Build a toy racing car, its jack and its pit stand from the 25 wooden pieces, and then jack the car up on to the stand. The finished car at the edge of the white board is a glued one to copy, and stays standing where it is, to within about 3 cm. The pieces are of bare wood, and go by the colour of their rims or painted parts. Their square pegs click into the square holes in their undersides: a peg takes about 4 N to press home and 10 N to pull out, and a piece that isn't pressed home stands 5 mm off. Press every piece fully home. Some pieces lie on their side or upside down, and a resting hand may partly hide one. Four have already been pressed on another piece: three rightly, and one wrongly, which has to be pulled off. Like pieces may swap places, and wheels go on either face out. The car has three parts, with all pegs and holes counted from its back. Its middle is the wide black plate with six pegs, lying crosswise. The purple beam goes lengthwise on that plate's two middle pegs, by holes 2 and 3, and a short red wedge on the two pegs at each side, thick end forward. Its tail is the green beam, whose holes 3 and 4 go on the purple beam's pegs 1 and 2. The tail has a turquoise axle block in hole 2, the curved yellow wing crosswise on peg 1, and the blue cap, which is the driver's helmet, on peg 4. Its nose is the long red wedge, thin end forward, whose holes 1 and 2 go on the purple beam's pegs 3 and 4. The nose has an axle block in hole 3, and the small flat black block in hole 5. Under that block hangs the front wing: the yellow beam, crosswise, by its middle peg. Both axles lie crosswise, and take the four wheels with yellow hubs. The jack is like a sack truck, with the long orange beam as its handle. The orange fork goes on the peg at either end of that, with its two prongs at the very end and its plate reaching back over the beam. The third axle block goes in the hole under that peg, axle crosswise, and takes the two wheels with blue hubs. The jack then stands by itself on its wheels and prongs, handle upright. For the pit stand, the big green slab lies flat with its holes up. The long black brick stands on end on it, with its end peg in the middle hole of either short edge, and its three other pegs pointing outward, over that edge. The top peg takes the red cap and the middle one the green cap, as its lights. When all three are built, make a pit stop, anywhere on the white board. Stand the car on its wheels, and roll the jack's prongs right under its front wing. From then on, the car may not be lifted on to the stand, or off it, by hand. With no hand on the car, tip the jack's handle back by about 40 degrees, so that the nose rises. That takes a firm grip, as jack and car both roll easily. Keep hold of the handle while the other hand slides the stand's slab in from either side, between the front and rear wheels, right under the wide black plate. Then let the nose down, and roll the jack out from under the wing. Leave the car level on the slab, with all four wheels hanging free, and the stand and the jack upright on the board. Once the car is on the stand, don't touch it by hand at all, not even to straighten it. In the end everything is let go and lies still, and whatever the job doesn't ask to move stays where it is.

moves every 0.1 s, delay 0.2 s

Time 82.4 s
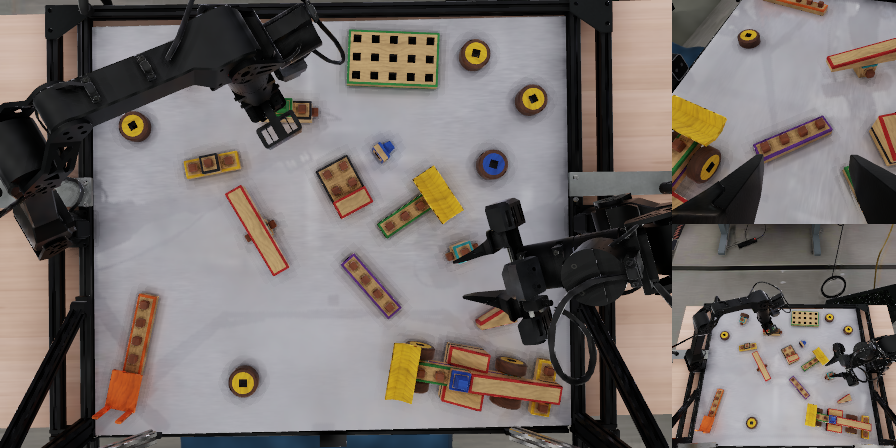C589 R542665232424562479473499596045 L470693302499600499450501587029

L517485450500535499509
L516494442500539500500
L512501439500541500500
L509503438500542500500
